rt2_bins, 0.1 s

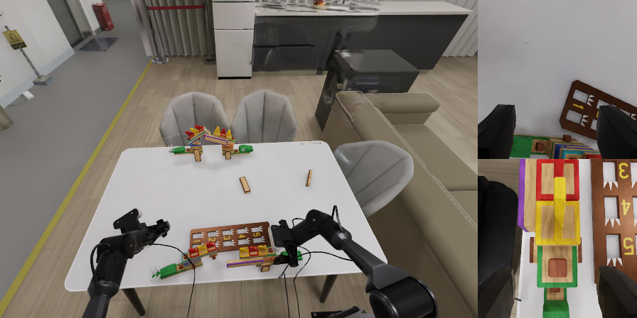R 218 -120 132, -3 50 -86, 100 6 0, 60. L 263 287 208, 54 -6 -84, 37 -88 30, 60. Camera -68 23 907, 69 -3 -72, -5 -100 0

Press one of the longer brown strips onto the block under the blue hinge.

0 131 123 132 125 128 119 62 126 126 124 120 134 137 64
